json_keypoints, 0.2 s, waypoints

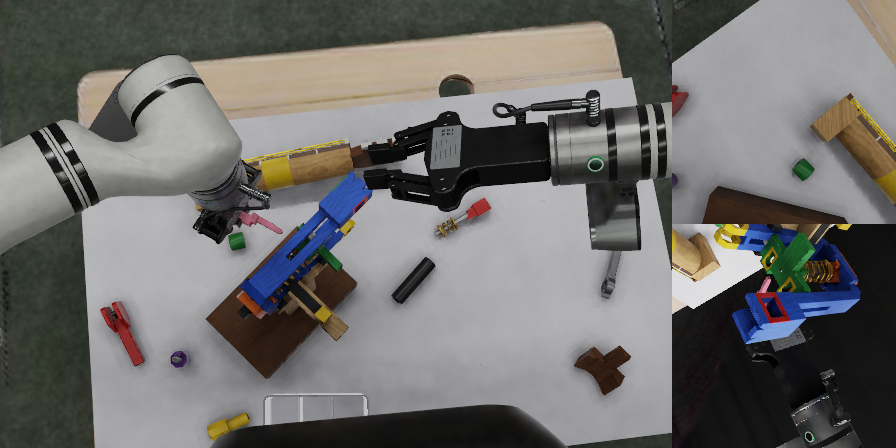R 312 -44 399, 10 94 -32, -88 23 41, 22. L 330 104 200, -1 0 -100, 81 -58 -1, 10. Camera 147 14 1018, 19 -2 -98, -11 -99 0
{"right": {"points": [300.3, -157.5, 437.0, 330.8, -49.1, 390.5, 294.1, -39.5, 407.6]}, "left": {"points": [330.8, 104.4, 319.9, 342.2, 95.7, 199.8, 317.7, 113.2, 200.0]}}

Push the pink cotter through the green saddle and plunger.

{"right": {"points": [300.4, -157.5, 437.0, 330.7, -49.0, 390.7, 294.3, -39.4, 407.7]}, "left": {"points": [334.3, 95.8, 332.5, 341.8, 88.8, 212.6, 327.3, 102.6, 212.5]}}
